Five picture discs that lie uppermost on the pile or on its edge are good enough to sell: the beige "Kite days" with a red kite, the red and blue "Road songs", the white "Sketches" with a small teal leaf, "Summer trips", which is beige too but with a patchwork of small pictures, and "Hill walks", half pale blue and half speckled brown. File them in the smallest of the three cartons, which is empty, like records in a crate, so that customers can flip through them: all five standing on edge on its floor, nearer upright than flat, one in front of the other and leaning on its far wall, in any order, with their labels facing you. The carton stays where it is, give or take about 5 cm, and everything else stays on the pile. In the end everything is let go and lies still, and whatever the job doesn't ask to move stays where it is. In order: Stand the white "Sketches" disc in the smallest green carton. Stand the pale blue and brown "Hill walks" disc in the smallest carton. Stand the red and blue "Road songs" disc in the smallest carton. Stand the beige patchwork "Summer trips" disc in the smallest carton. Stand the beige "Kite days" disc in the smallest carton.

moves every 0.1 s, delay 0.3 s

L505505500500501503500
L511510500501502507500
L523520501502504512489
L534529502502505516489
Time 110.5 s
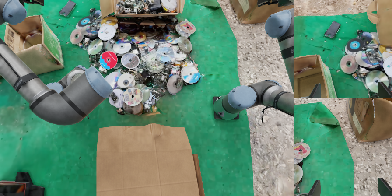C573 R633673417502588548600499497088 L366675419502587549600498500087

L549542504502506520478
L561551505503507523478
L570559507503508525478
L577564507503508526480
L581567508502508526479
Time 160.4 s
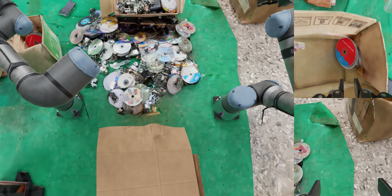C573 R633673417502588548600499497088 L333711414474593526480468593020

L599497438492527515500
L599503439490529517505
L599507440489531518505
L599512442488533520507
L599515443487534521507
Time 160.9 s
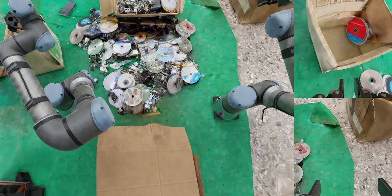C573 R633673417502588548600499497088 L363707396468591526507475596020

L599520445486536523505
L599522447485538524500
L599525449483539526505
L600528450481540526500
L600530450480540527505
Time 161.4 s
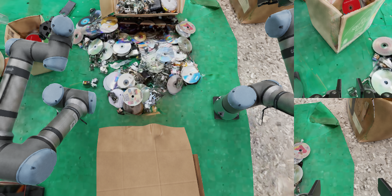C573 R633673417502588548600499497088 L394711379460588525543494590026

L600532450478539527500
L600533449477538527500
L601534449476537526500
L600536449475536526500
L600538450474535525500
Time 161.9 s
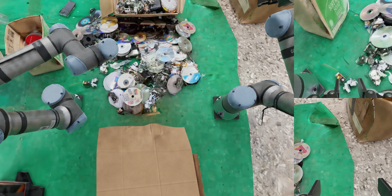C573 R633673417502588548600499497088 L425719366448581527573526563032

L599542451474533525505
L598544451474532524505
L595548453474529523506
L593550454475527522506
L584550459478523519500
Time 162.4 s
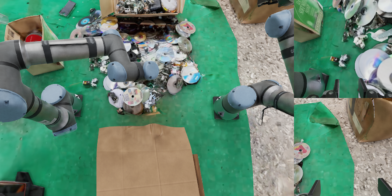C573 R633673417502588548600499497088 L456730352438574527578558523033

L576550463480520517500
L564546469484515513500
L553541474487512511500
L540533480490509508500
L530526485493506506500
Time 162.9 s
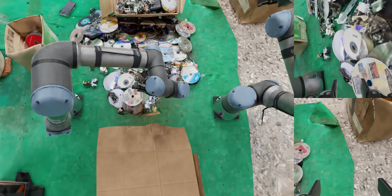C573 R633673417502588548600499497088 L483744339431566528566574486039

L519518490495504504500
L511511494497502502500
L506506497
L503503498
L501502499
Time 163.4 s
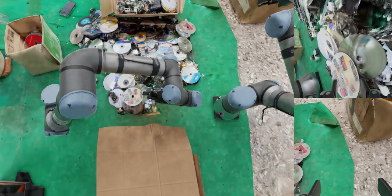C573 R633673417502588548600499497088 L495753334428564527558577473039

hold
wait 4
L496506502498502501494
L492512504496504502494
L487517505495505503490
L484520507495505503490
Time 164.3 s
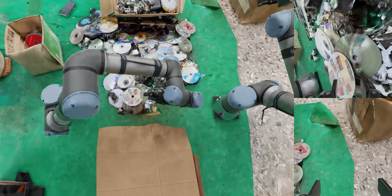C573 R633673417502588548600499497088 L496755333428564527557577471039

L483519508496504502495
L482517508497503501500
L482515509
L482513509
L483512508
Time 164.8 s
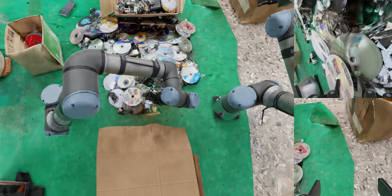C573 R633673417502588548600499497088 L493760334427563527554577465030

L484510507
L488507506
L492505504
L495502503500500500471
L497499503500500500471
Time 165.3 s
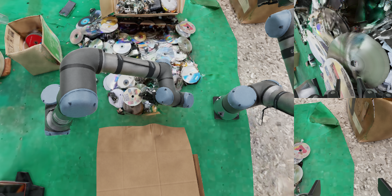C573 R633673417502588548600499497088 L488764336427563527553577464029

L498498502500500500471
L498498502
L499499502500500500481
L499499502500500500481
L499499501500500500481
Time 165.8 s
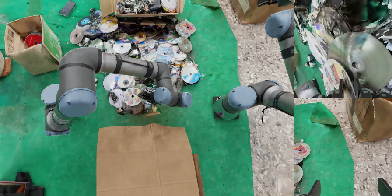C573 R633673417502588548600499497088 L486765337427563527553577463020

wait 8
L498495502
L497490503
L496482504
L495476505
L493470506500500500484
L491466507500500500486
L489460508500500499489
L488456508500499499492
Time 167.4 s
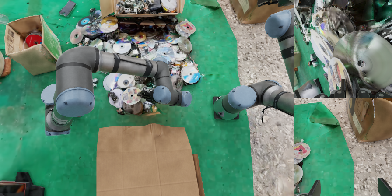C573 R633673417502588548600499497088 L485761338427563527553577463013

L479450514503497498500
L469446520505495496500
L454442531509491494500
L441440540512488491500
L430440547515485489498
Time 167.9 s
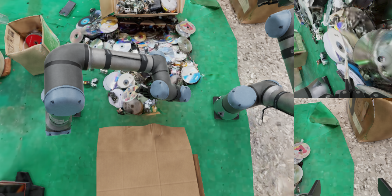C573 R633673417502588548600499497088 L481750340428564527554576464003

L423441550516482488498
L417444552518479487498
L413446552519477485498
L410450552521475484498
L408453552522473483498
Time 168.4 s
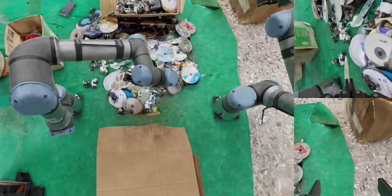C573 R633673417502588548600499497088 L464732352430567526564574481003

L406456551523471482498
L405459550524469482498
L404461549524467482498
L403463549525465482498
L402464548524464482498
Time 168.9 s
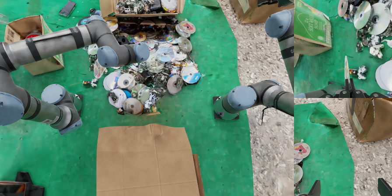C573 R633673417502588548600499497088 L437716368435573523576563515003

L401465548524463482498
L401465548523462482498
L401465548523462482498
L400466547522461483498
L399466546522460483498
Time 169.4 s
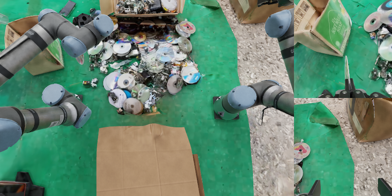C573 R633673417502588548600499497088 L408705383442579520573540556003

L398468545521459484498
L396470543520459484498
L394473541520458484498
L393476538519458485498
L393482534518458485498
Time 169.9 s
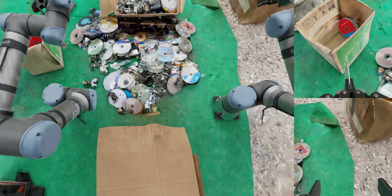C573 R633673417502588548600499497088 L379696397450585516548512587003

L393486531517459486498
L400491525515462487498
L406495521513464488498
L419499515510470490498
L430501512508474492498
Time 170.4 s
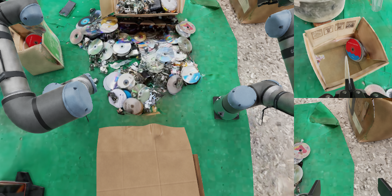C573 R633673417502588548600499497088 L347689408458590513506489599003

L446502508506480494498
L458502505505484496498
L473501503503490497498
L483500501502494498498
L491500500501496499498
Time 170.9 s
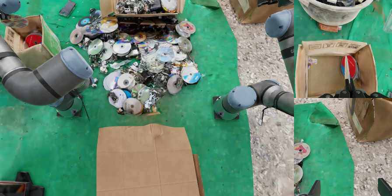C573 R633673417502588548600499497088 L324689413464593510474480595003

L495499500
L498499500
hold
hold
hold
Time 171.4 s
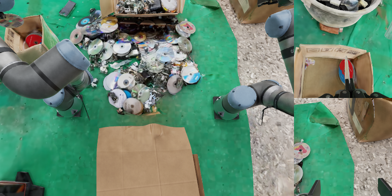C573 R633673417502588548600499497088 L319689413465593509468478592003

hold
L500508500
L500517501
L501536502
L501552503
L502573505
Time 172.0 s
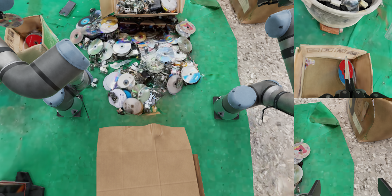C573 R633673417502588548600499497088 L318689413465593509467478592003

L503589506
L503600506
L503606506
L504603506
L504597505
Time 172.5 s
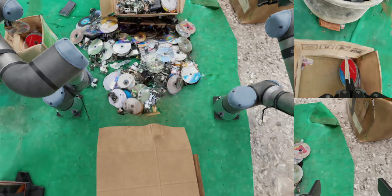C573 R633673417502588548600499497088 L318706415465593509466478592003

L504584505
L503573504
L503558503
L502546503
L502537503
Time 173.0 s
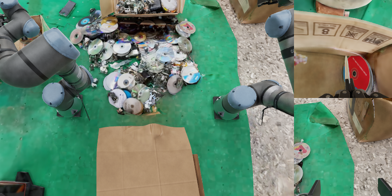C573 R633673417502588548600499497088 L318736417465593509466478592003

L501531503
L501527502
L501524502
L501518502
L501512501
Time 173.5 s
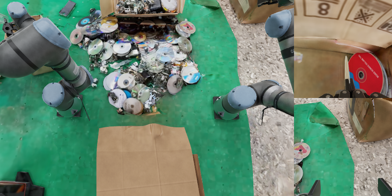C573 R633673417502588548600499497088 L319749418465593509466478592003

L501508502501501500520
L501505503501501500520
L500503504501501500520
L500502504500501500520
L498500508
